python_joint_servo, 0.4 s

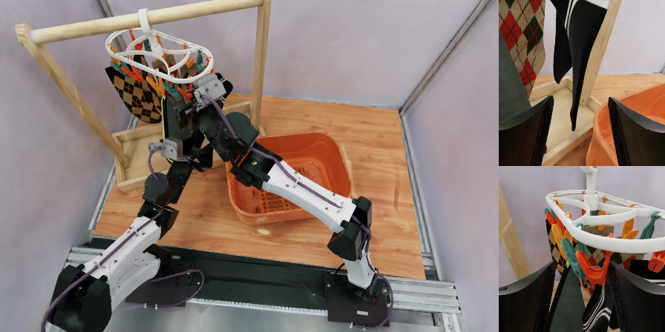R joints 63 118 121 13 19 -5, 332 219 453, 70 66 26, 69 -73 1, 57. L joints -18 52 21 45 -1 -10, 324 197 275, 93 -29 24, -34 -93 17, 61. Camera -118 36 944, 49 2 -87, 8 -100 2
right.servo_j([1.100, 2.057, 2.109, 0.228, 0.326, -0.094])
right.gripper.move(0.057)
left.servo_j([-0.321, 0.900, 0.361, 0.784, -0.009, -0.168])
left.gripper.move(0.061)

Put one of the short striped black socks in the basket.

right.servo_j([1.081, 2.079, 2.141, 0.191, 0.325, -0.086])
right.gripper.move(0.048)
left.servo_j([-0.324, 0.925, 0.418, 0.796, -0.021, -0.169])
left.gripper.move(0.020)
